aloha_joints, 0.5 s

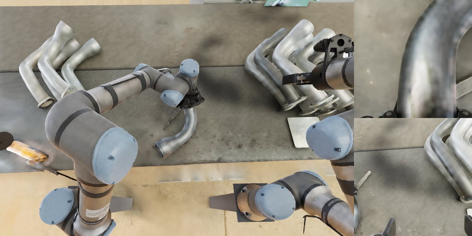R joints -72 -53 -113 -77 83 16, 371 -439 427, 47 2 -88, 1 -100 -2, 88. L joints -123 -124 -89 -57 90 118, 484 -89 54, 0 0 -100, -47 88 0, 58. Camera 1 -22 970, 40 -2 -91, -2 -100 2
[-2.146, -2.156, -1.561, -0.994, 1.572, 2.068, 0.66, -1.249, -0.926, -1.967, -1.345, 1.443, 0.272, 1.00]

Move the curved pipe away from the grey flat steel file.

[-2.142, -2.125, -1.540, -1.045, 1.573, 2.046, 0.20, -1.249, -0.926, -1.967, -1.345, 1.443, 0.272, 1.00]
